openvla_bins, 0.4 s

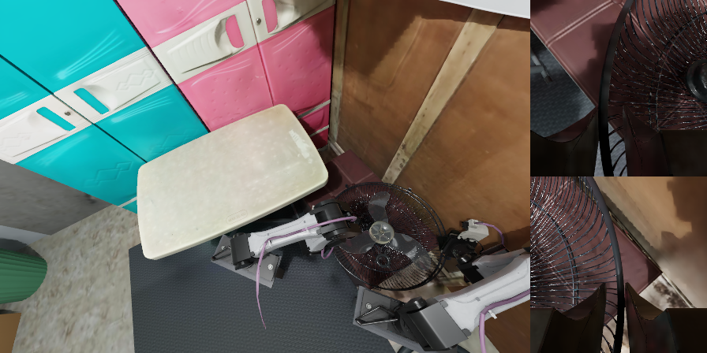R 699 244 829, 24 -43 87, 97 19 -17, 17. L 285 218 962, 39 -44 81, 89 -3 -45, 20. Camera 730, -22 -46 -86

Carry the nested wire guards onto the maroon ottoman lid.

131 137 143 128 127 128 0 131 135 141 128 128 128 0
